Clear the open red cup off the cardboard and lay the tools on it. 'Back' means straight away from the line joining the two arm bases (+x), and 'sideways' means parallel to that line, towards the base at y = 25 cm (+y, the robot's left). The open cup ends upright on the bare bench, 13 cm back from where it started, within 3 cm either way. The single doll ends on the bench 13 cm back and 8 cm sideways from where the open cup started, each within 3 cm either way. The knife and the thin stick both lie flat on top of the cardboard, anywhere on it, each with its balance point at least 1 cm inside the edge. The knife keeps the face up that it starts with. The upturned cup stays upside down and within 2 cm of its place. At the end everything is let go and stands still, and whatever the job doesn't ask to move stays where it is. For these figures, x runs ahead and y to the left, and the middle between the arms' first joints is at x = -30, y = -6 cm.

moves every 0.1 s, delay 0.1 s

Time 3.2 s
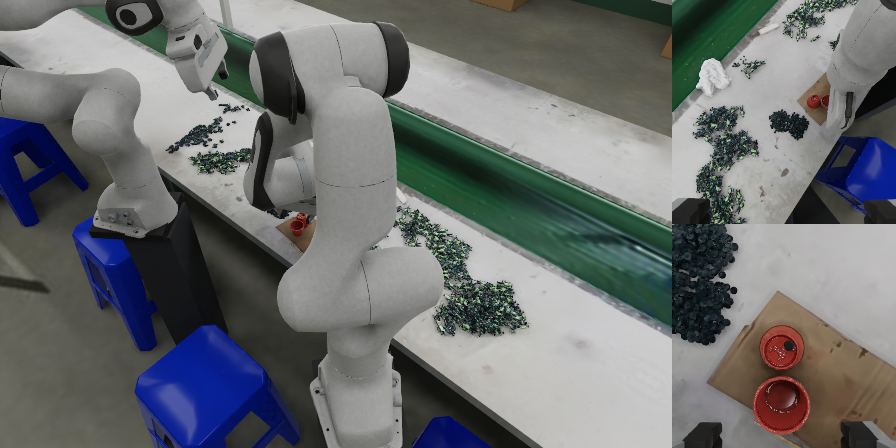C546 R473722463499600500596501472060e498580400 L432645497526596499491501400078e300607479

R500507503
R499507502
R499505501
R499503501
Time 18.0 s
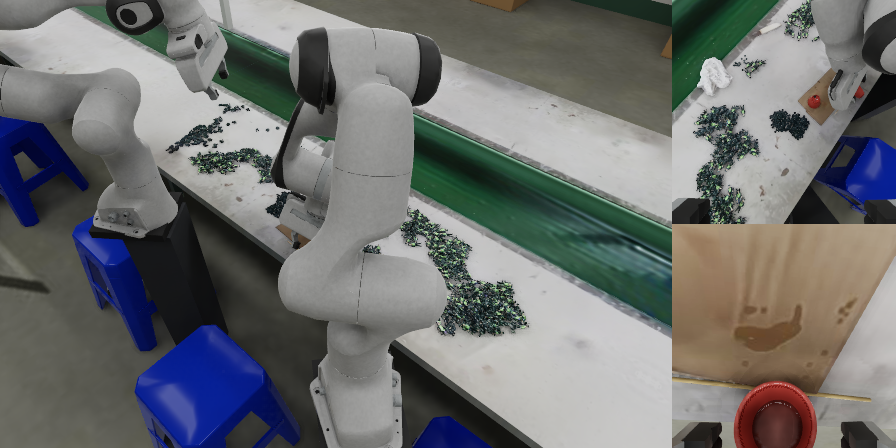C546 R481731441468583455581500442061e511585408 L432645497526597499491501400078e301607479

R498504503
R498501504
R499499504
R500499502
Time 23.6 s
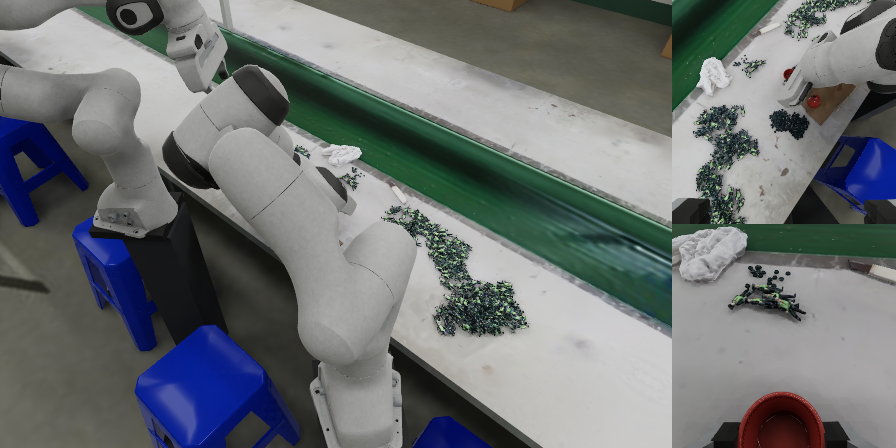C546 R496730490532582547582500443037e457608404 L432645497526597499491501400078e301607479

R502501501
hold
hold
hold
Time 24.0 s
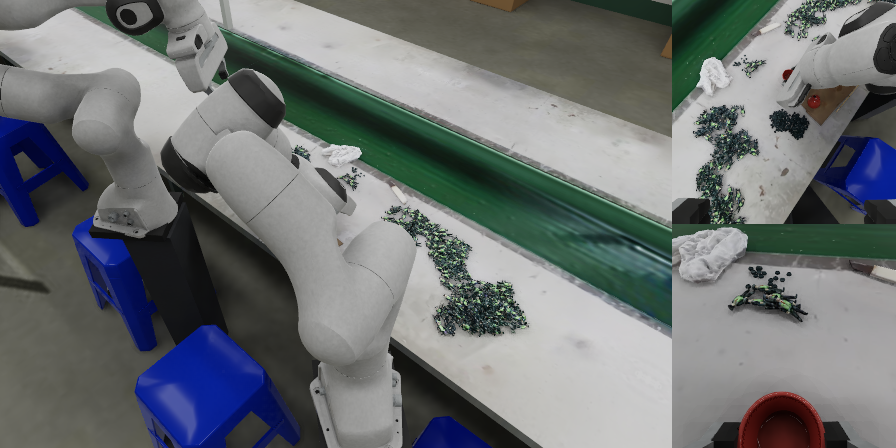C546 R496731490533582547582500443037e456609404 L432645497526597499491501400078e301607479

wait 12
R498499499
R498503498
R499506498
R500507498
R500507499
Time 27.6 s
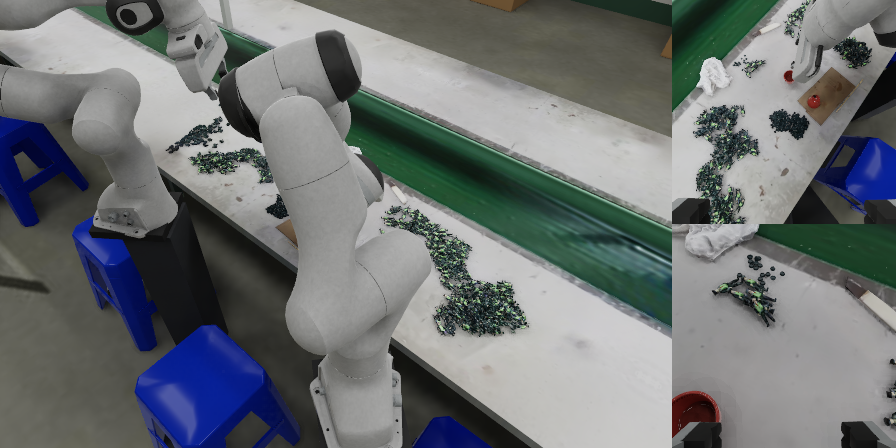C546 R510723483517591538597492476061e486591408 L432645497526597499491501400078e301607479

R529494466486477502468
R521493473490482501484
R520493474491483500506
R513495476492486499500
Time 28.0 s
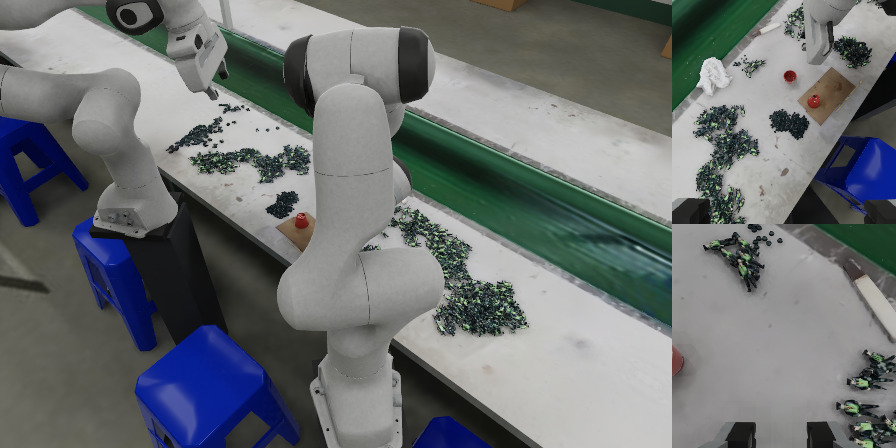C546 R520722477507595529600493497028e510585407 L432645497526597499491501400078e301607479

R514498473490484499500
R511498476492487499500
R518500472490484499500
R522502469489482499500
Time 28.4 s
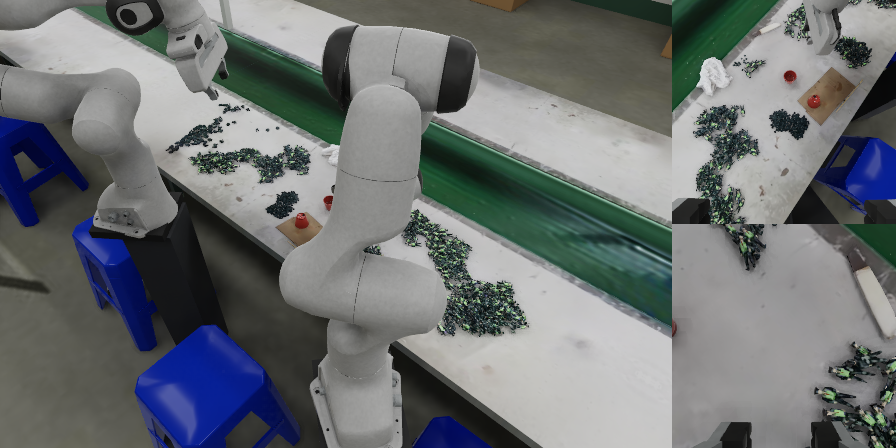C546 R525722473504597523599494511030e523583403 L432645497526597499491501400078e301607479

R518503471490485499500
R513509475490486500500
R506514478491487499500
R500518482491488500500
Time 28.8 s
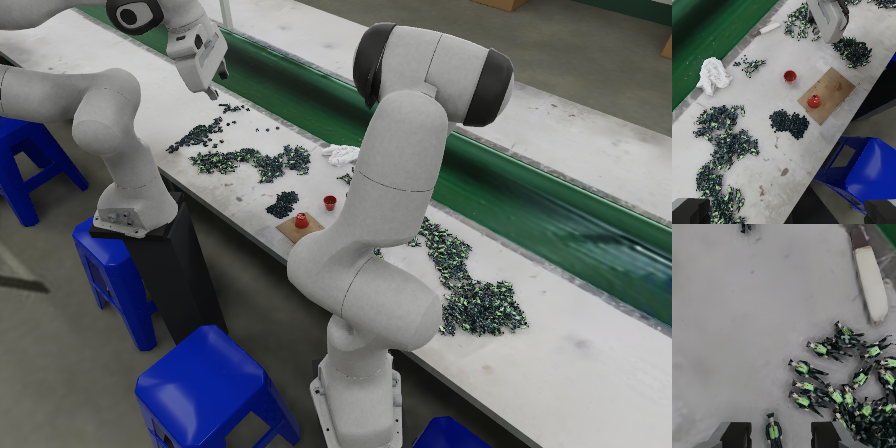C546 R533723468501599516596494527030e533582398 L432645497526597499491501400078e301607479

R498520485491489500500
R497520487492491501500
R498520490492491501500
R498520493492490501500
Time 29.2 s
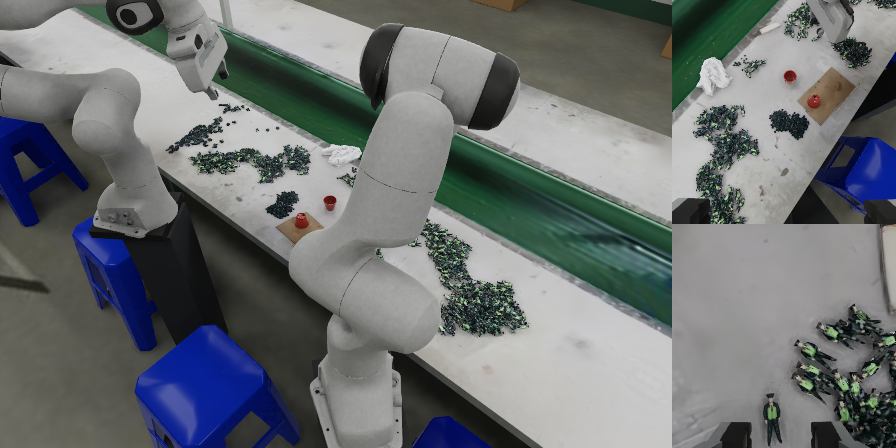C546 R533725465501599510593495537030e536583398 L432645497526597499491501400078e301607479

R498520495491489501500
R497520496491488502500
R497518497492490502500
R497515497494494502500
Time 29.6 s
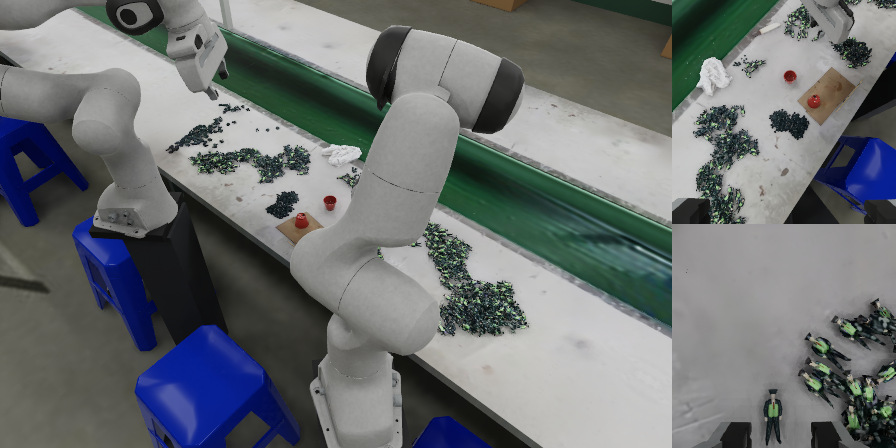C546 R533728465500600505589497545030e538585399 L432645497526597499491501400078e301607479

R497512496496497501500
R497510495496498501500
R497509495496498501500
R497509495496498501500
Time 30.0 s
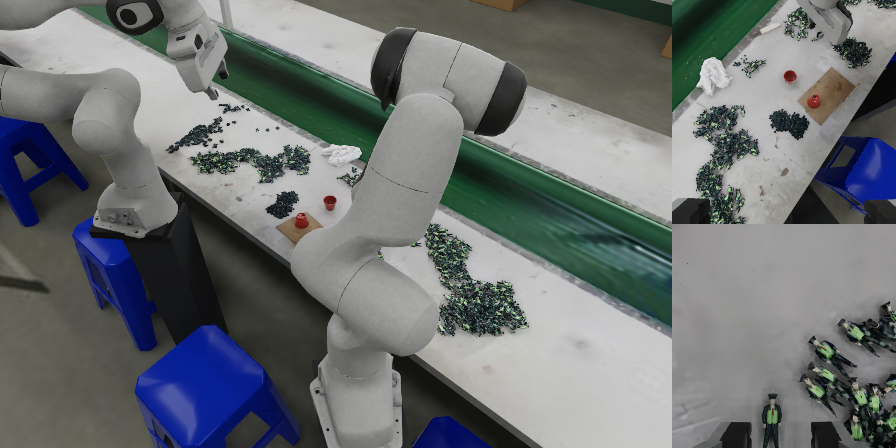C546 R533729465500600503588499547030e539586400 L432645497526597499491501400078e301607479

R498508496497499501500
R499506498
R500504499
hold
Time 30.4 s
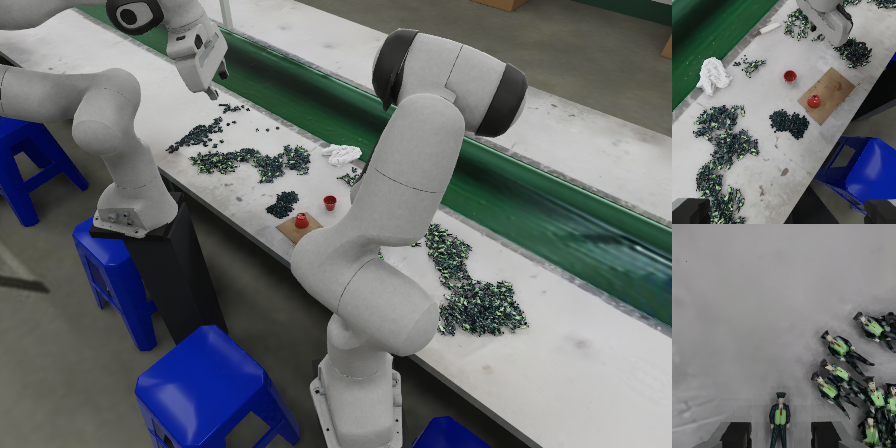C546 R532731464499600500587501549030e540587401 L432645497526597499491501400078e301607479

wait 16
R500501501
R500503503
R500505505
R499508505
R499511505
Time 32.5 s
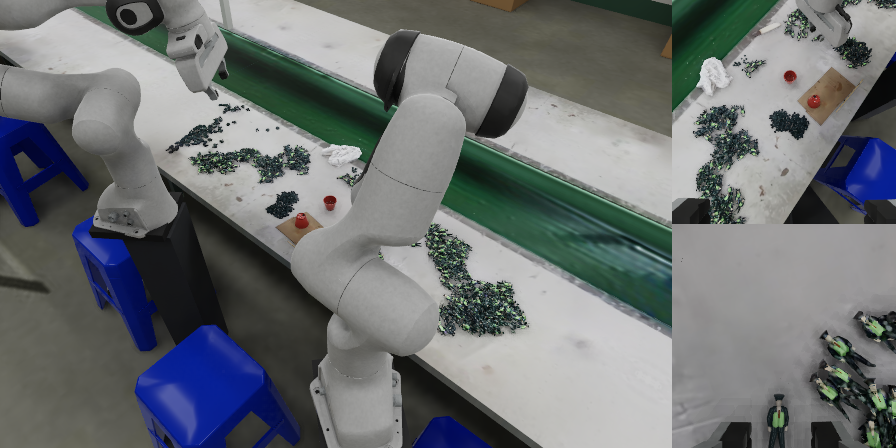C546 R532732464499600500588501548030e540588402 L432645497526597499491501400078e301607479

R498513504
R497516504
R497516505
R496516506
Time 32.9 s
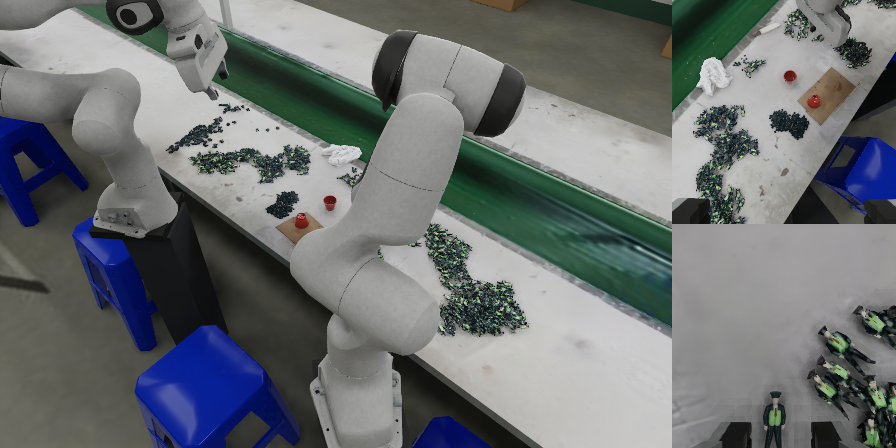C546 R533733464500600499587501549030e540588402 L432645497526597499491501400078e301607479

R496515506
R496514506
R496514506
R497513506
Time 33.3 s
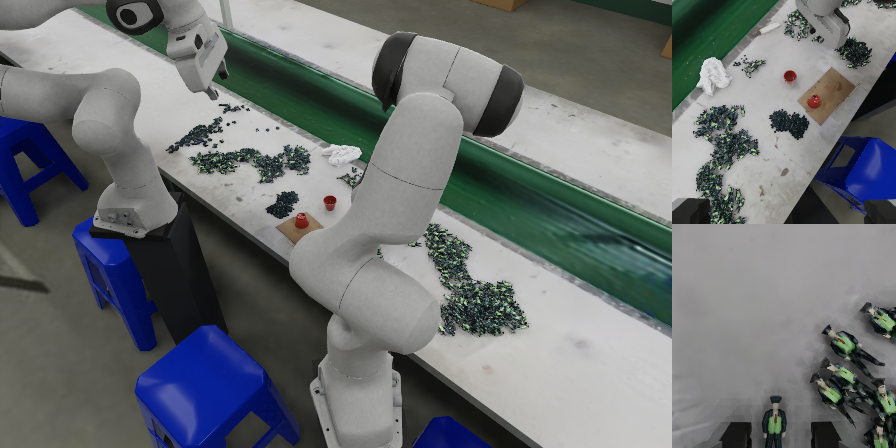C546 R533734464499600499587501549030e540589404 L432645497526597499491501400078e301607479

R497513506
R497513506
R496514506
R496514506
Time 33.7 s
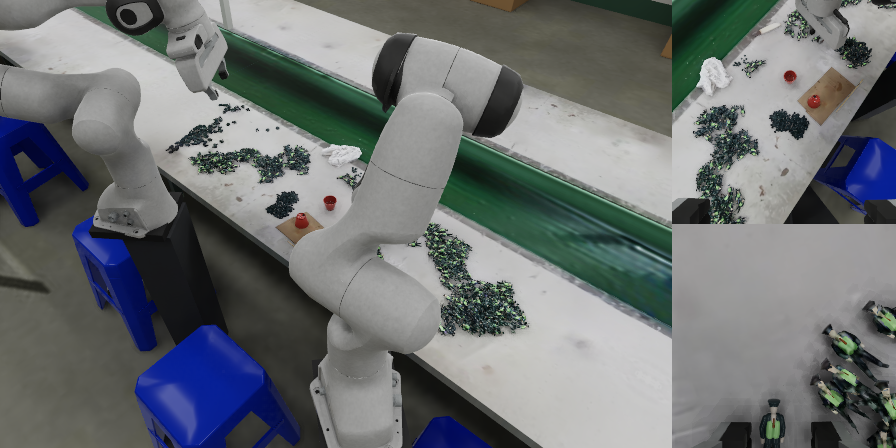C546 R533735464499600499587501548030e540590405 L432645497526597499491501400078e301607479

R496514506
R496514506
R500500500500500500500
hold
hold
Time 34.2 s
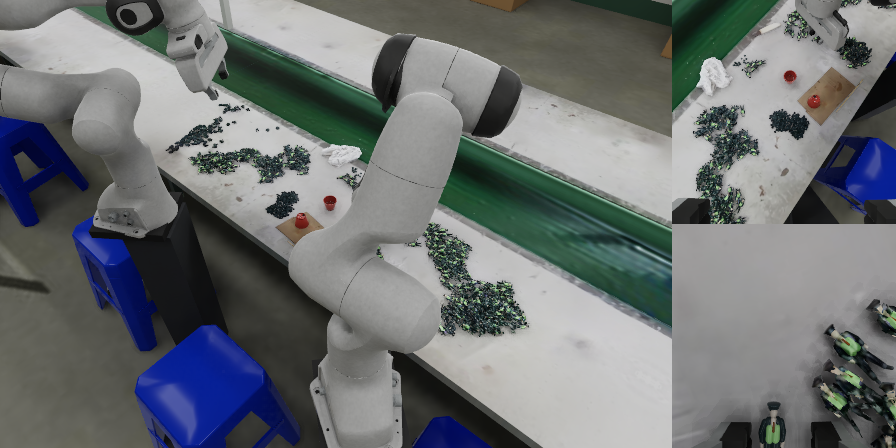C546 R533736464499600498587502548030e540590405 L432645497526597499491501400078e301607479

hold
R499500500500500500475
R498501500500499500475
R499501500500499500491
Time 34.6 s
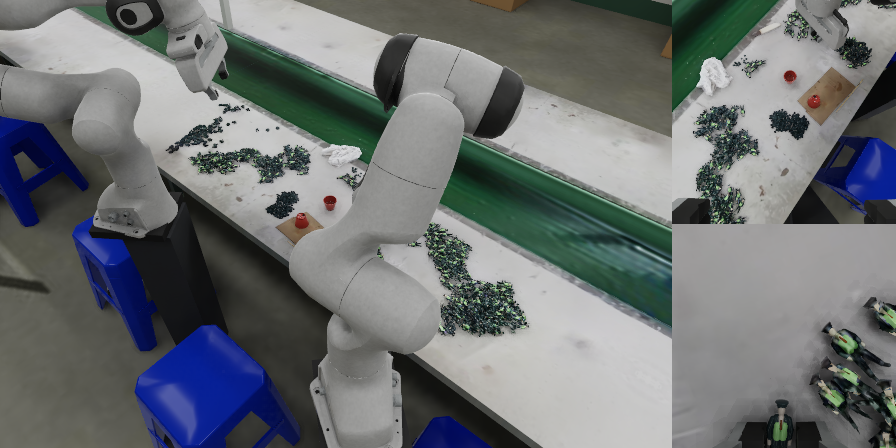C546 R533736464499600498588502548013e541590405 L432645497526597499491501400078e301607479

R500501500500499499494
R500501500500500500494e497500502
R500501501500501500494
R494481509
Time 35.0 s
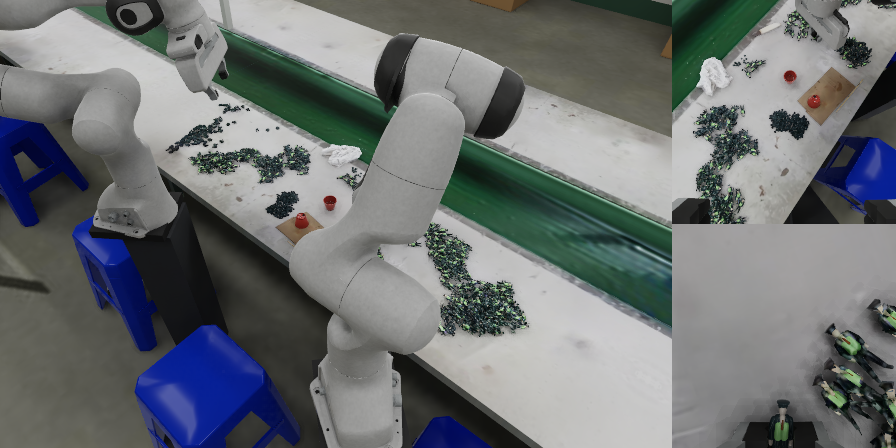C546 R533736463499600498587502549012e541590404 L432645497526597499491501400078e301607479

R488461516
R480461527
R476468533
R474480536
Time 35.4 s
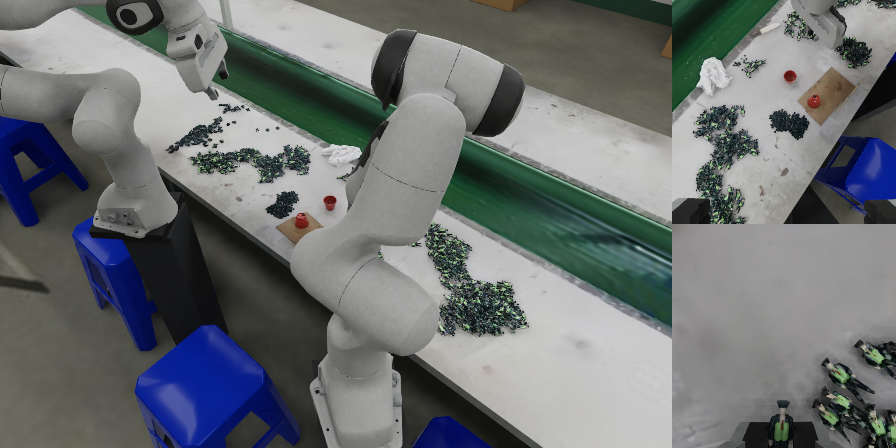C546 R529729469499600499588502548012e539588402 L432645497526597499491501400078e301607479

R480492525
R477499527
R474503531
R469506537499502502490
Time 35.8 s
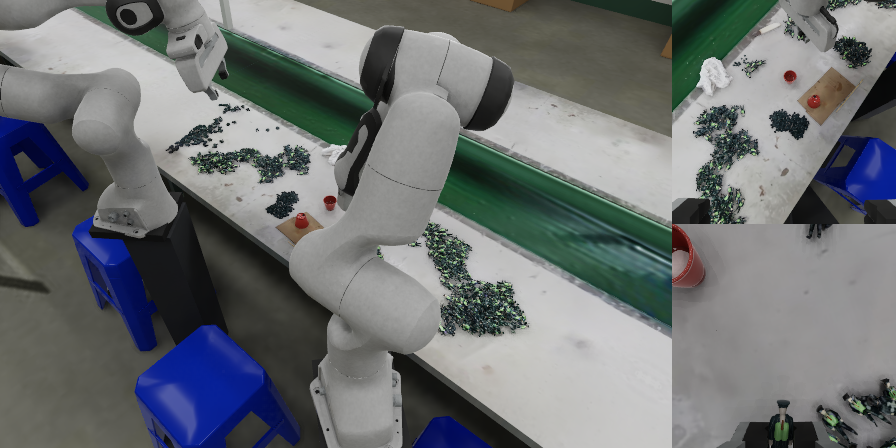C546 R524724477501600499586499550012e535587403 L432645497526597499491501400078e301607479

R473507531499502503490
R472508533499503503490
R471508535498503503490
R468507539498503503490
